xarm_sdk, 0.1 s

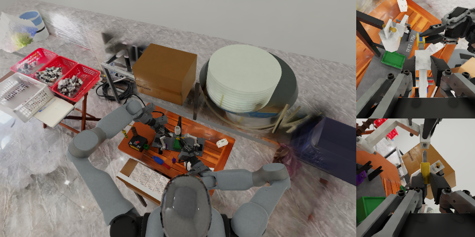R 526 36 203, 85 53 6, 26 -50 82, 14. L 535 95 240, -11 -64 -76, -96 -11 24, 24. Camera -110 4 1338, 57 3 -82, 3 -100 -2
right.set_servo_cartesian([526.2, 35.9, 203.4, 86.1, -34.3, 124.3])
right.set_gripper_position(118)
left.set_servo_cartesian([535.2, 95.1, 239.5, 162.5, -37.5, -72.5])
left.set_gripper_position(207)

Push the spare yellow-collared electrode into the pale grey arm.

right.set_servo_cartesian([526.0, 40.8, 207.1, 86.0, -34.4, 124.4])
right.set_gripper_position(0)
left.set_servo_cartesian([535.3, 95.0, 239.7, 162.5, -37.5, -72.6])
left.set_gripper_position(0)
